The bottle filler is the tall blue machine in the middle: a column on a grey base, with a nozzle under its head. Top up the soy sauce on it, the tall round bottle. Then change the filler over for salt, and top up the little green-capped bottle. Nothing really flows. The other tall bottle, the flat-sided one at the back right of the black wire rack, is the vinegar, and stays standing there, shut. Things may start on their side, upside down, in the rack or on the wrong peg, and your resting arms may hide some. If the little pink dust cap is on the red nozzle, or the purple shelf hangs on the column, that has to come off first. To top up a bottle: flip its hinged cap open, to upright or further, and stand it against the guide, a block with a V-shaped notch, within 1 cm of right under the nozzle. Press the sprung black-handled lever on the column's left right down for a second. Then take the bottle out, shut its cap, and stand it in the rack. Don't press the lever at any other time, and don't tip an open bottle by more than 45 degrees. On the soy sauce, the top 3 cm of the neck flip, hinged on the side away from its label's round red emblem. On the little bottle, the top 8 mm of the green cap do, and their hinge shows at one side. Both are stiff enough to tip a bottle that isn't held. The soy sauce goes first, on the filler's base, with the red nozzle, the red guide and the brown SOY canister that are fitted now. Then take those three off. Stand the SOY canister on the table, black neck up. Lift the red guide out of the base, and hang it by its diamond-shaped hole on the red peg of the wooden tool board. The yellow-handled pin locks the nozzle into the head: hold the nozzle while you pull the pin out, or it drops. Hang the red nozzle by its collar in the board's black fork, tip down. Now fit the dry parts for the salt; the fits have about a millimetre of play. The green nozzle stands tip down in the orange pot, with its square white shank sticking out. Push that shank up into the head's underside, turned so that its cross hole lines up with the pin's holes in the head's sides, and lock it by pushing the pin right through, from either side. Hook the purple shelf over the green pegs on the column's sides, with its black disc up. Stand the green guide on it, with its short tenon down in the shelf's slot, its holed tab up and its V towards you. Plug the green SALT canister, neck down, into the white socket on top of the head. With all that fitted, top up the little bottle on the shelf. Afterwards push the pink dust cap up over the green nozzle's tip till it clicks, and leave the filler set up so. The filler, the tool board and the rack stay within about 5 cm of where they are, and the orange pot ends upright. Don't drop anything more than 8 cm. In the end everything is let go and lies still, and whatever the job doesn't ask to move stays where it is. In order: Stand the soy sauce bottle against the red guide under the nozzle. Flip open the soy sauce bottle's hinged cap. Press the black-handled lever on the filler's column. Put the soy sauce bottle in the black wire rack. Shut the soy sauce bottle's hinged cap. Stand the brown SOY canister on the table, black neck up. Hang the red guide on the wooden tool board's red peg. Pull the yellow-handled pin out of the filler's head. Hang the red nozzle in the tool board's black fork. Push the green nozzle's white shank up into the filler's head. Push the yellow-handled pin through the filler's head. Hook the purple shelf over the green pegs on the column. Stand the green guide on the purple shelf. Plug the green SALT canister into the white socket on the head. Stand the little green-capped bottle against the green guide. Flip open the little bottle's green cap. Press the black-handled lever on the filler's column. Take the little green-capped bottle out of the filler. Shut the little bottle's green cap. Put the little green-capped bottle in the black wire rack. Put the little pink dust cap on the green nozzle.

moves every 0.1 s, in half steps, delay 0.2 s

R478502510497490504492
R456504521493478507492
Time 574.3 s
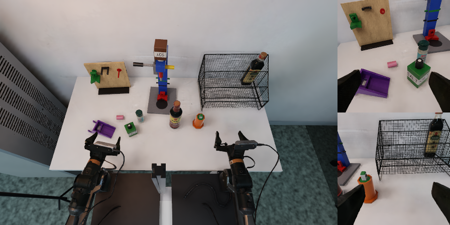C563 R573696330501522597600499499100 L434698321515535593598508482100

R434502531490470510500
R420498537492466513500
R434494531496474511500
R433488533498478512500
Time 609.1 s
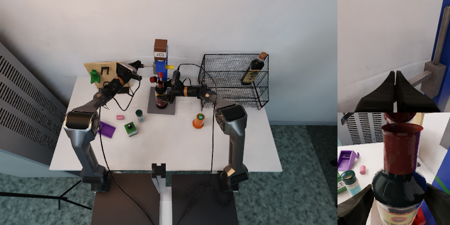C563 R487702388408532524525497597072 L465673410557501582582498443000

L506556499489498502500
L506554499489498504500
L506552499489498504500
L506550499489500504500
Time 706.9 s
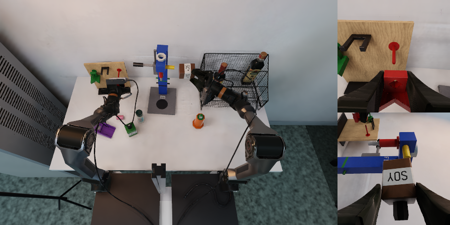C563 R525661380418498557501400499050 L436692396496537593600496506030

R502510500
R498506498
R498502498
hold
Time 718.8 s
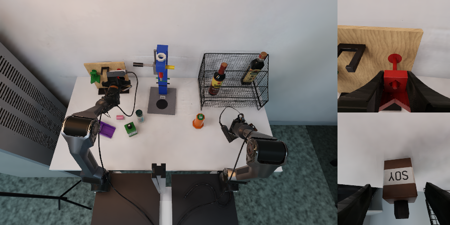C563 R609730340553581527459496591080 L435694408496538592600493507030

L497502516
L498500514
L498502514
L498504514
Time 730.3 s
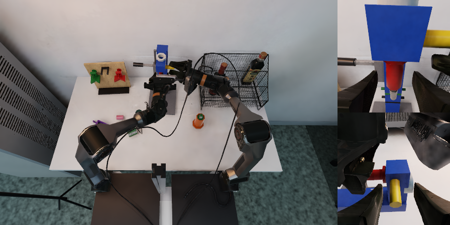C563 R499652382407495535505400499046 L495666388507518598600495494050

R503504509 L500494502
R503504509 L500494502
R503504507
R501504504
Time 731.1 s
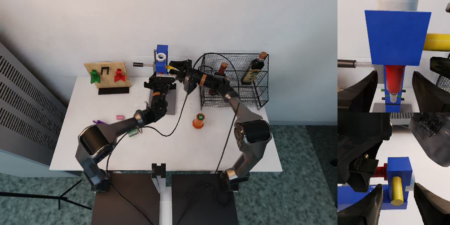C563 R500653384407496537504400499046 L495665388507517598600496493050

R500500500502500500480 L500500500500502500481
R500500500502500500480 L500500500500502500481
R500500500500500500490 L500500500500502500490
hold
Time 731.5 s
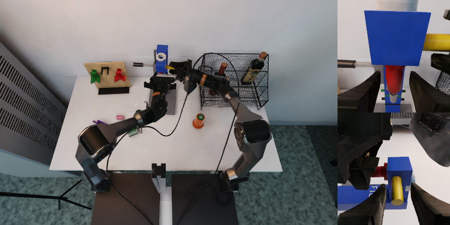C563 R500653384407496537504400498027 L495665388508517598600495493031

hold
hold
R500500498500500502479 L498502498498500500477
R500500498500500502479 L498502498498500500477
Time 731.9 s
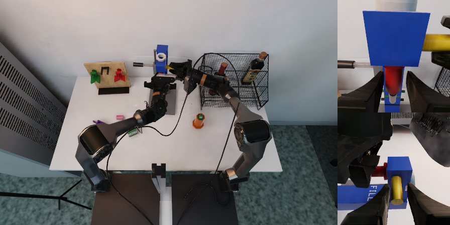C563 R500653384407496537504400498027 L495665388508516598600495492031

R500500498500500500491 L498502498500500500489
R500498498500500500491 L498500498500500500489
R500498498500500500491 L498500498500500500489
hold
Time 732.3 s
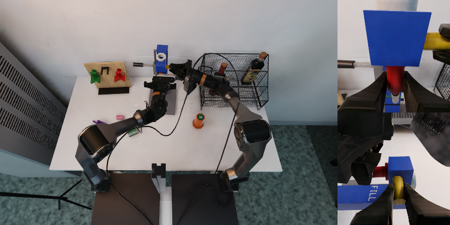C563 R500653384407496537504400498015 L495665388508517598600495492020

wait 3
R516498499
R529500497
R527500495
R531500495
R529500497
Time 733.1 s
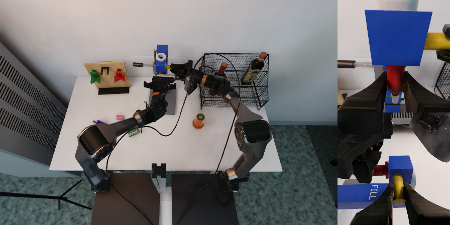C563 R502653384407496538504400499015 L495665388508517598600496492020

R527498497
R525498496
R521500496
R521500496
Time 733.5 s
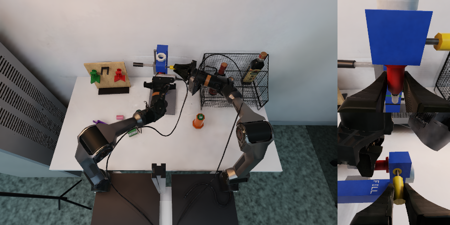C563 R505653384407496537504400498015 L495665388508517598600496492020

R523498496
R521500496
R515500496
R509500495
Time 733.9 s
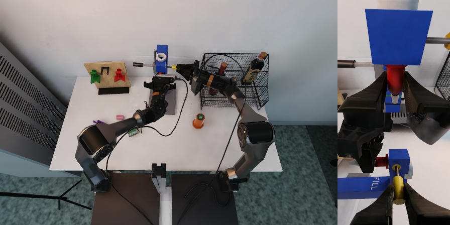C563 R508653383407496538504400498015 L495665388508517598600496492020

R505500497
R505500497
R505500497
R505500497
hold
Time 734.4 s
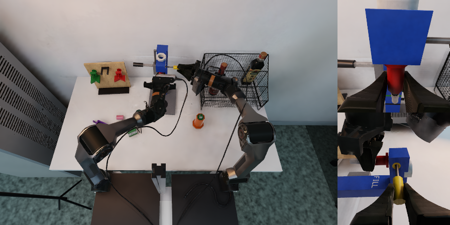C563 R509653383407496538504400498015 L495665388508517598600496492020

hold
hold
hold
L500506500
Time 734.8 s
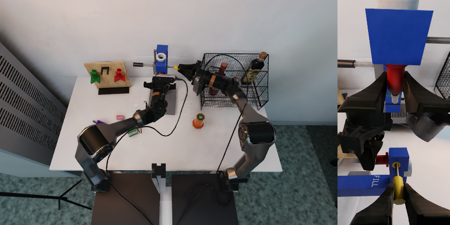C563 R509653383407496537504400498015 L495665388508517598600495492020

L500512502
L500514500
L500518500
L500524502
L500526502
L498532502
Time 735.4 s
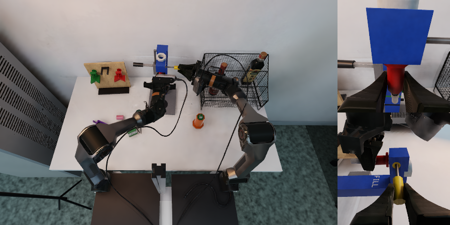C563 R509653383407496537504400498015 L495665388509515598600495492020

L498536502
L498536502
L500534502
L499528504
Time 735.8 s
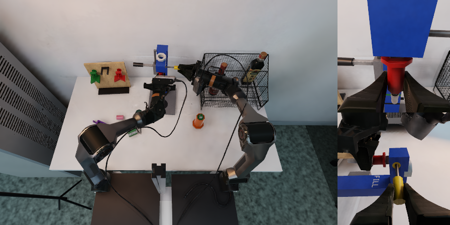C563 R509653383407496537504400498015 L494668388509517598599494491020

L499522504
L499522504
L501522504
L501520504
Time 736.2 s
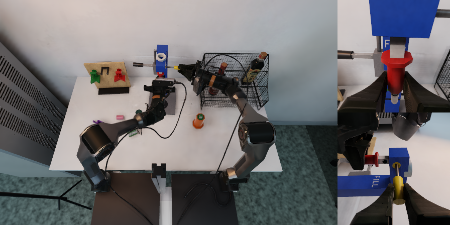C563 R509653383407496537504400498015 L494672388509517598600494492020

L501516504
L501510504
L501506504
L501506504
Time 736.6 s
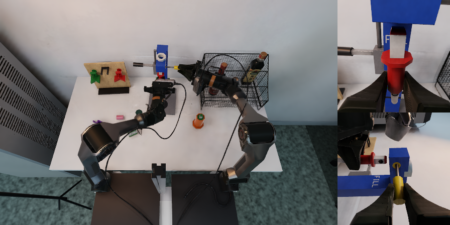C563 R509653383407496537504400498015 L494673388509517598600494492020

L501506504
L501506504
hold
hold
hold
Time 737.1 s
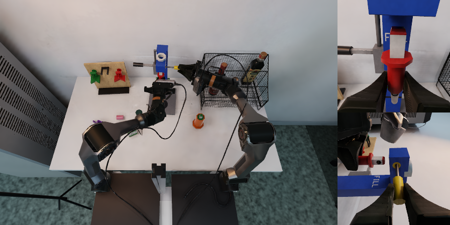C563 R509653383407496537504400498015 L494675388508517598600496493020

L500496500
L502496500
hold
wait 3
R494500501
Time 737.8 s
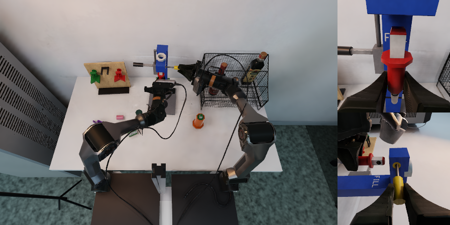C563 R509653383407496537504400498015 L494674388508517598600495493020

R488500500
R487498502
R483498503
R479498502
R479498502
R477498502
R477498502
R477498502
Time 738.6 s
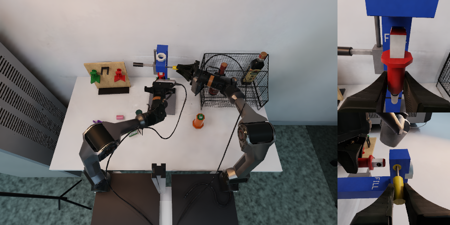C563 R507653383407496538504400499015 L494674388508517598600495493020

R477496504
R475496504
R477498502
R475498504
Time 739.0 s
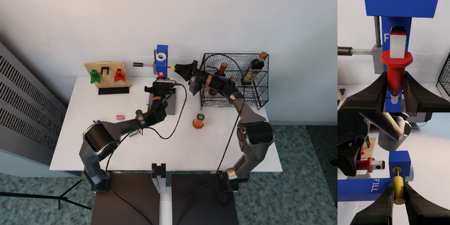C563 R505653383408497538503400499015 L494674388508517598600495492020

R473498503
R475498504
R481498503
R487498502
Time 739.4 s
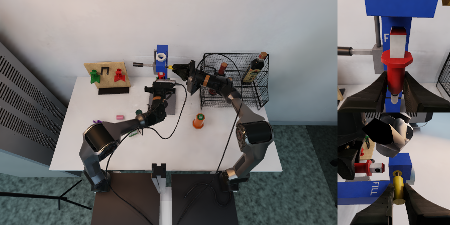C563 R502653383408497538503400499015 L494674388508517598600495492020

R489498502
R489498502
R491498503
R496498501
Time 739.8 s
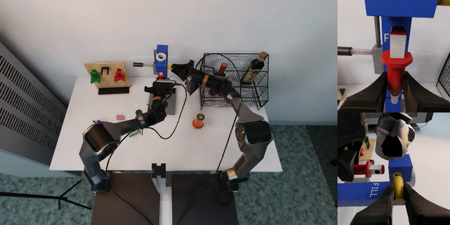C563 R501653384407496538503400499015 L494674388508517598600495492020

hold
hold
hold
R500498500500500502531
R500498500500500502531
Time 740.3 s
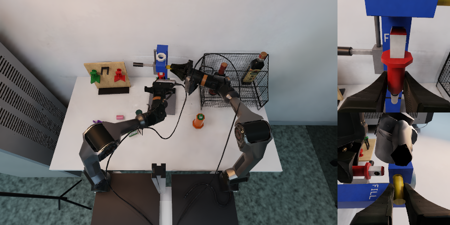C563 R501653384407496537503400498019 L494674388508517598600495492020

R502500502500500500522
R505502505
R505504505
R504506503
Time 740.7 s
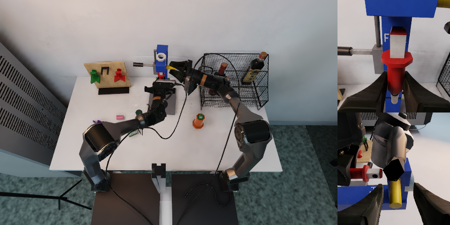C563 R500652383407495537504400498045 L494674388508517598600495493020

R504506503
R504506503
R504506503
R504504501
R502504500
R500504500
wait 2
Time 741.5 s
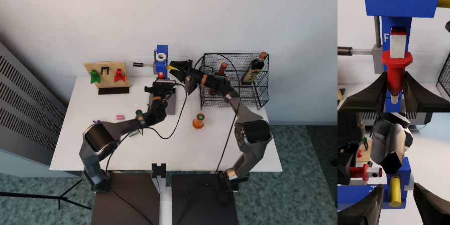C563 R500653383407496537504400498045 L494674388508517598600495492020

R524504490 L471510505500498500490
R548506480 L443520510502496500490
R553504475 L437522509502496502490
R541498477496502501500 L425516511502494500490
R526496478489506502500 L419510510504494501490
R522498481483510503500 L413510511504494499490
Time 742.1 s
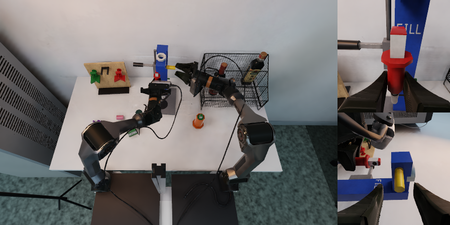C563 R508654381408497538504400500045 L485680390505518598600497495020

R517498487485510504500 L432506506
R516504493484512501500 L432506506504498499490
R513508494481514503500 L426506507504496501490
R515510496479518502500 L415510508504496501490
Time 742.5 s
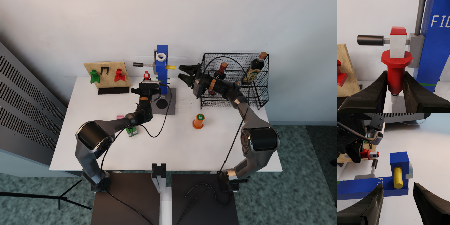C563 R510654379409498542505400508045 L475682392502517598600497498020

R511508498483514503500 L432506504
R509506497485512504500 L432506504504496499490
R509504495485512505500 L426508505504496499490
R509506493485514505500 L416510506504496499490
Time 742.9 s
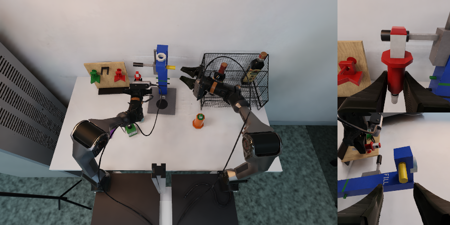C563 R512656379413503548507402518045 L461686394499517599600498501020

R507504495487512504500 L433506502
R505502497489510504500 L433506502504498499490
R503502496491508503500 L426508503504496499490
R503502494491508505500 L416512504
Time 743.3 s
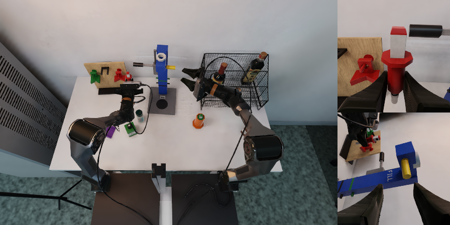C563 R514658378415505552509403523045 L451688395497516599600498503020

R503502496493506503500 L433510501
R503504494489508504500 L435516501500498500490
R505506493487510504500 L429520502500498500490
R505510493485512505500 L424524503
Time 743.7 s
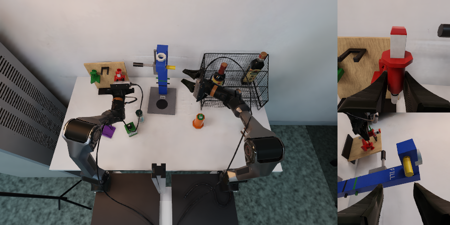C563 R514659378416506554511404527045 L439689396495514599600497506020

R510518490476518508500 L416526502500498498490
R515528486468524511500 L416528504
R512520488474520508500 L441520500
R515524486472522509500 L459518503499504496490
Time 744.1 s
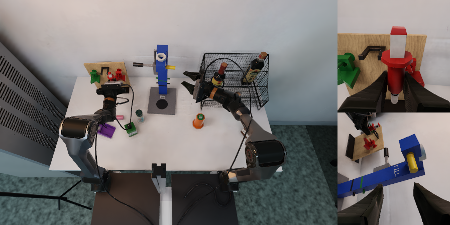C563 R516662377421511560516409537045 L426692397493514599600497507020

R517528485470524511500 L470514507501506496490
R520538481463530514500 L483510515501506496490
R522542479461532516500 L488502522
R524542480461534516500 L495496517
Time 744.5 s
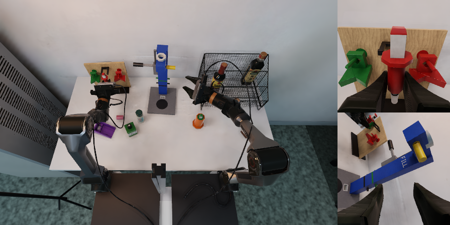C563 R518667375428518567525417549045 L420695399495515599600496506020

R526542478461534516500 L496498510
R526544478462534518500 L496502501
R526544476462534518500 L494506499
R527544474462534518500 L494506499
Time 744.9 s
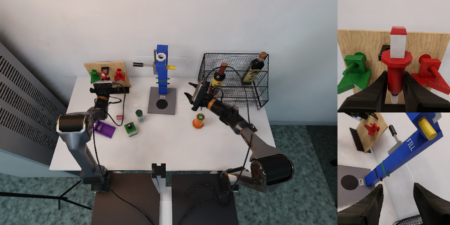C563 R522674372439528574541431560045 L419694401496513599600495505020

R527544474462534518500 L496506499
R527544474463536516500 L496506499
R527546472465536516500 L498504500
R527546472465536516500
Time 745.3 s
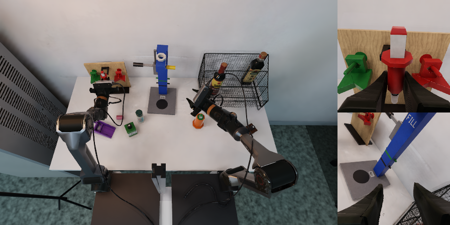C563 R527683369452540578561451563045 L419694401496514599600494505020

R529546471465536516500
R529544471465536514500
R530544469465538514500
R528544468465538514500
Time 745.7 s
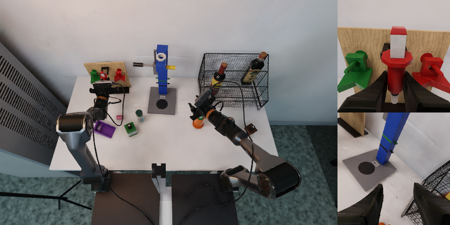C563 R531689366462550578574466558045 L419694401496514599600494505020

R528544468465538514500
R528544468467540513500
R528544468468540511500
R528542468468540511500
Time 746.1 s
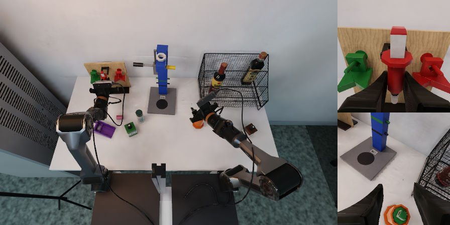C563 R536696362474562574587482545045 L419694401496514599600494505020

R528540470470538507500
R520530477477528504500
R517526483479526504500
R515524486479524502500
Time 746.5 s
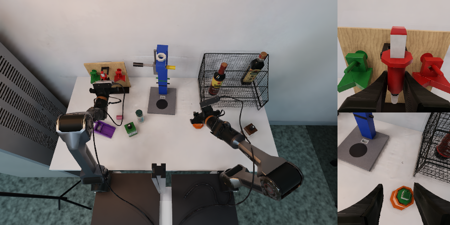C563 R541703357485572568596494527045 L419694401496514599600494505020

R510520488481524503500
R508518487481524503500
R508516489484524501500
R507514493486520502500
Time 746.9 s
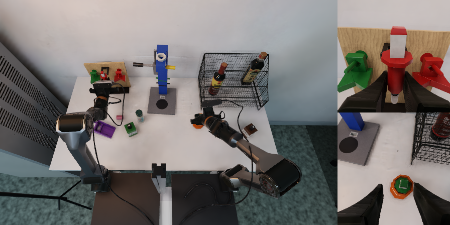C563 R544707355492578562599498515045 L419694401496514599600494505020

R505512495486520500500
R503510496486520500500
R503508496488516500500
R503506496490514500500
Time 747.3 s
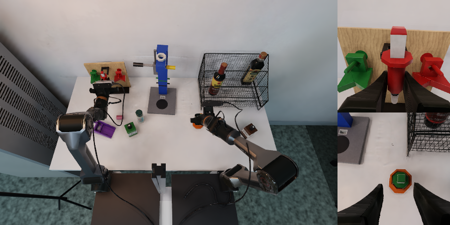C563 R545709355499582557600499504045 L419694401496514599600494505020

R501504496492510499500
R500502498494508499500
R500502498496504499500
hold
